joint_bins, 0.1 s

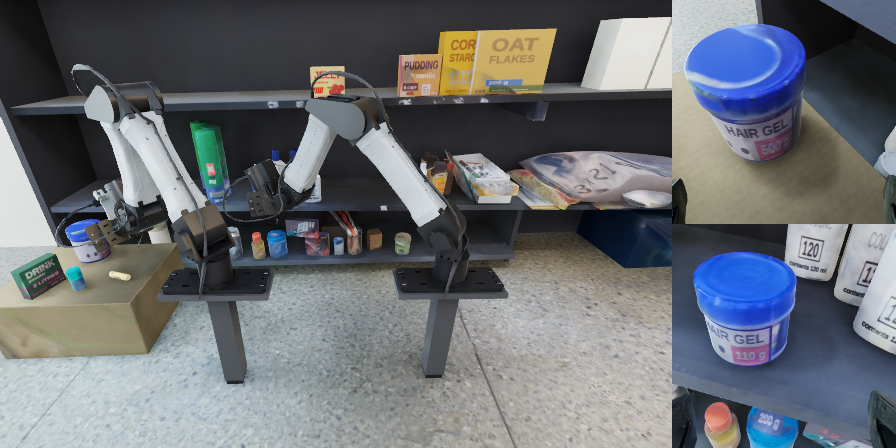R joints 59 135 73 33 44 14, 378 178 32, 92 19 -36, 24 -96 11, 85. L joints 53 124 35 62 -4 -2, 259 592 -10, 48 75 -46, 84 -54 -1, 98. Camera -556 -1 439, 89 -1 -46, -1 -100 0

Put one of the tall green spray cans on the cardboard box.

128 123 123 128 127 128 221 126 123 124 129 130 129 217
